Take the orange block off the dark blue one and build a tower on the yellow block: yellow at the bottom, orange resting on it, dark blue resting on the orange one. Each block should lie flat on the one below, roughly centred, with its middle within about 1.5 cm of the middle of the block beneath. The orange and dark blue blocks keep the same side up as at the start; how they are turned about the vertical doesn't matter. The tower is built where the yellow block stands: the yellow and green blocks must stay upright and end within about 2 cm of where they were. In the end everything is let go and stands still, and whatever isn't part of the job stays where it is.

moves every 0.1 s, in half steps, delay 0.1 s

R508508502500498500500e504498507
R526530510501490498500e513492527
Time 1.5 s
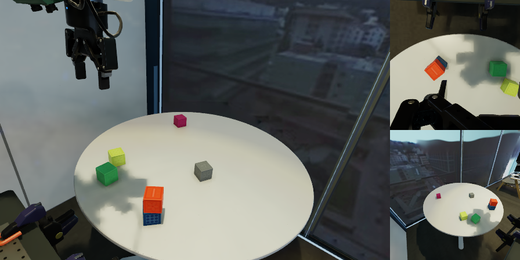C528 R444544371495600496420499560088e374456280

R555562520501480498500e530482556
R587602525499466496500e551476592
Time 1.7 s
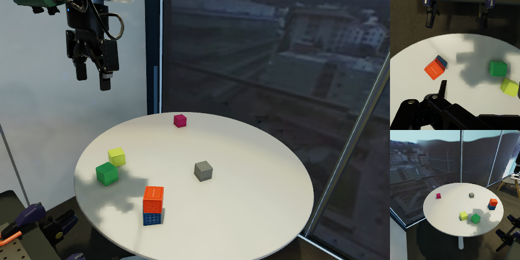C528 R446546372496600497418499558088e375456283

R612640522497456495500e574474621
R627670515497446495500e599478641
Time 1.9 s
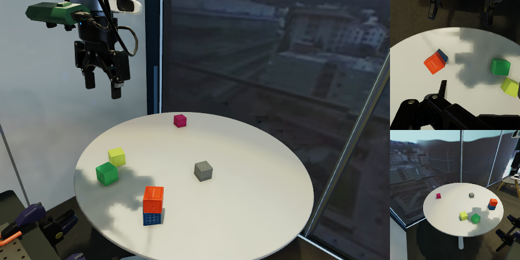C528 R453555374498600497413499549088e379454289

R627692507497440497500e622490647
R617702498498438499500e640504642
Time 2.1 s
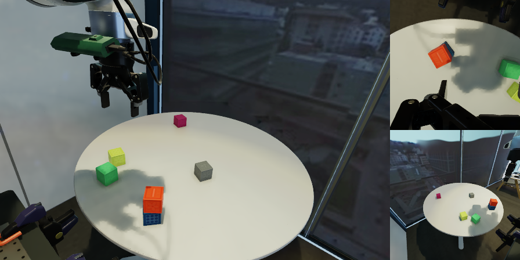C528 R462568375499600497407501537088e386453299

R599702489500436500500e651518626
R580690483502440501500e649532605
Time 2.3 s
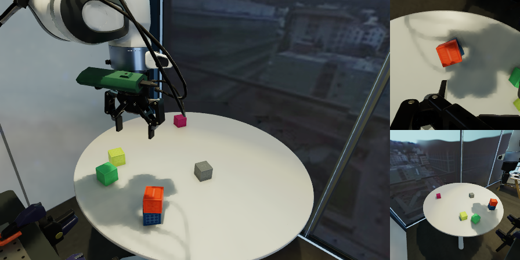C528 R469584374500600497402500522088e396453308

R559666482504446499500e635538582
R545630482506456500500e610538559
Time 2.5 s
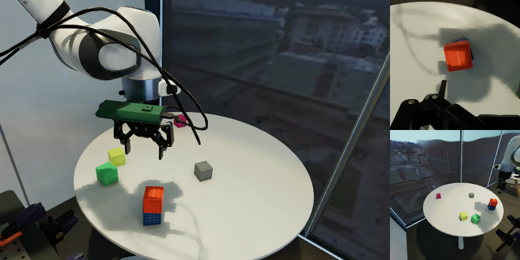C528 R473598372499600497400500508088e406455315

R530586488506468500500e578530533
R520544495504480499500e544518515
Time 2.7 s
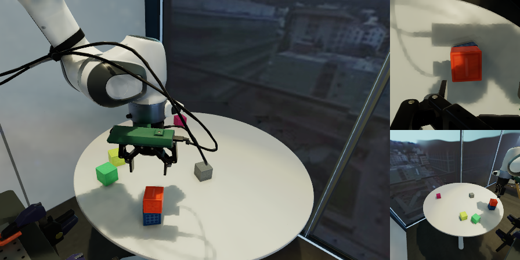C528 R475607370498600499400498499088e414458319

R515512504503488497500
R514496508503492497500
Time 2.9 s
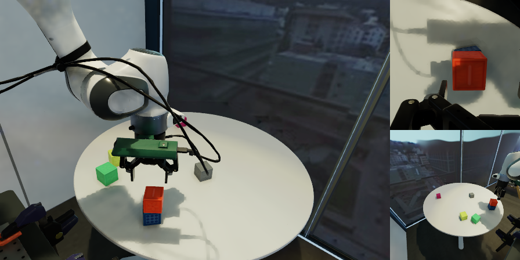C528 R475610370498600499400498497088e416459320

R514490508501494496500
R515492504501494496500
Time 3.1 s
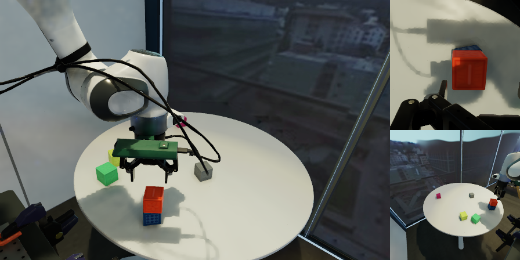C528 R475610371498600499400498496088e416459321

R514492502501496496500
R512494501
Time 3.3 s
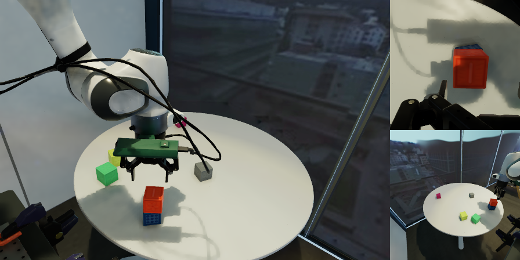C528 R476609371499600499400499495088e417459320

R508496500
R504496499
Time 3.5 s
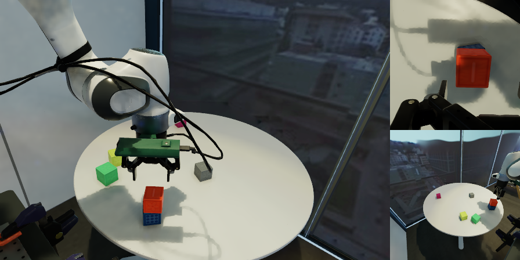C528 R477609371500600500400500494088e417459320

hold
hold
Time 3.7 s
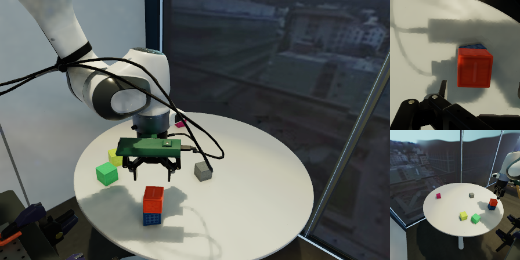C528 R477609371500600500400500494088e417459320

hold
R500520500
R504542501
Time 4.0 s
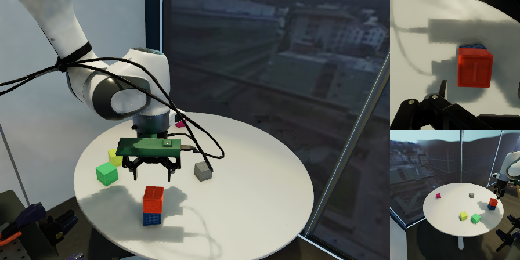C528 R478609371500600500400500494088e417459320

R504562501
R502572499
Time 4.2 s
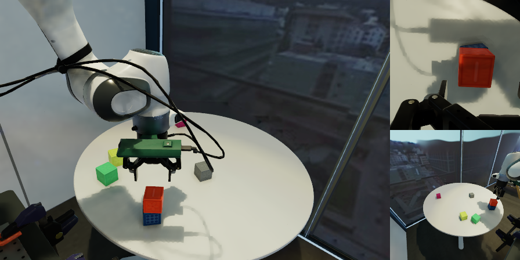C528 R478611371501600500400501492088e419460321

R502572499
R506564502499506502500
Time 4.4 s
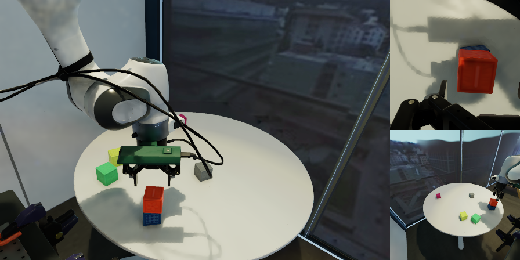C528 R477616371500600500400500491088e422462323

R505546504500506500500
R507538506498506499500
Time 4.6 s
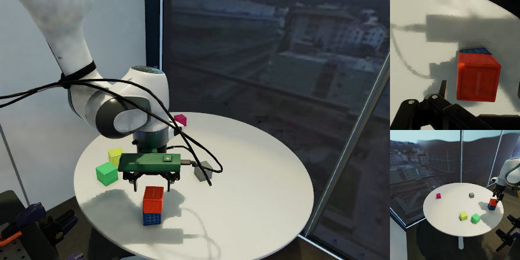C528 R477620371500600501400500491088e425464324

R505532505498506499500
R503530505498506499500
